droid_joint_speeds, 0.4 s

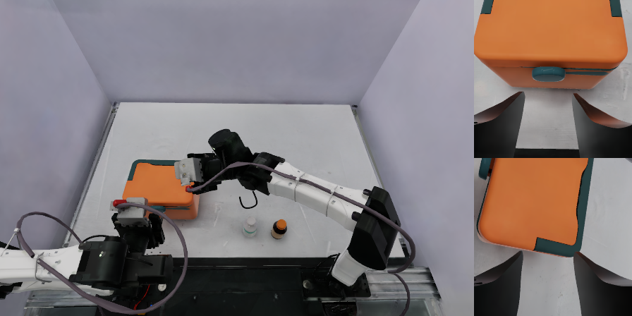R joints 54 98 83 -18 -23 -49, 267 116 214, 16 84 -51, 86 14 49, 49. L joints -89 41 41 -86 -70 -86, 148 233 183, 94 0 -34, 0 -100 0, 50. Camera -96 9 839, 56 -2 -83, -2 -100 2

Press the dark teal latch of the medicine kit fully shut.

done
